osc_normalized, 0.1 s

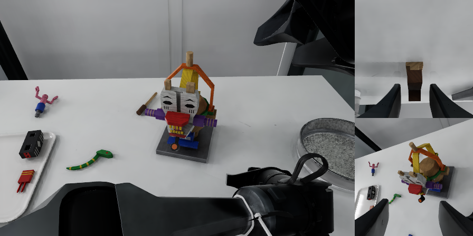R 259 -143 357, 73 38 -56, 6 -86 -50, 50. L 312 -198 30, 70 -8 -71, 13 99 2, 30. Camera -2 -21 470, 76 1 -65, 0 -100 -1

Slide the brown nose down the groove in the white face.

[0.000, 0.000, 0.000, 0.000, 0.000, 0.000, 0.00, 0.000, 0.000, 0.000, 0.000, 0.000, 0.000, 0.40]
